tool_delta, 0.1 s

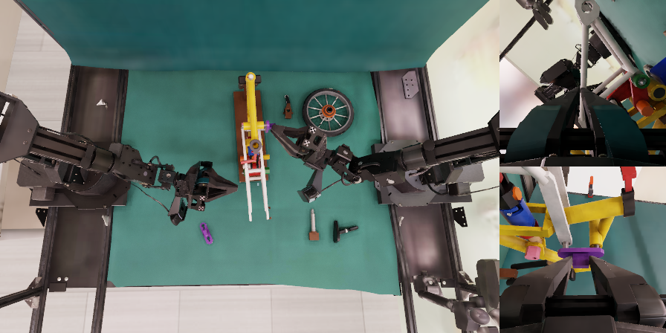R 71 560 216, -89 -5 45, -1 -99 -13, 19. L -31 636 88, 98 15 -13, -2 72 69, 0. Camera 793, 2 97 22, 100 -2 0

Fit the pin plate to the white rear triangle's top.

R500500500500500500481 L482513482501498484500
